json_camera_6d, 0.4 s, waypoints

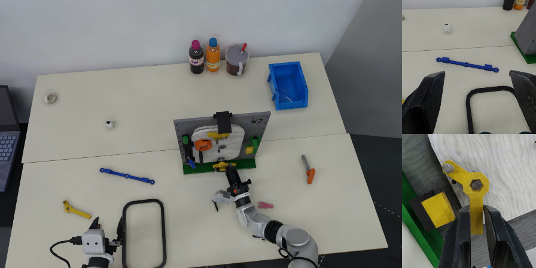R 93 110 995, -34 -89 31, 39 -43 -81, 12. L -251 237 823, 1 -70 71, 100 -1 -2, 61. Camera 1017, -2 -44 -90
{"right": {"position": [0.093, 0.110, 0.995], "rotation": [-0.855, 0.154, -0.495, 0.391, -0.435, -0.811], "gripper": 0.012}, "left": {"position": [-0.251, 0.237, 0.823], "rotation": [-0.026, -0.710, -0.704, 1.000, -0.012, -0.025], "gripper": 0.061}}

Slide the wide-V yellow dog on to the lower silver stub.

{"right": {"position": [0.093, 0.103, 0.999], "rotation": [-0.859, 0.146, -0.491, 0.393, -0.428, -0.814], "gripper": 0.000}, "left": {"position": [-0.251, 0.237, 0.823], "rotation": [-0.031, -0.711, -0.702, 0.999, -0.013, -0.031], "gripper": 0.062}}
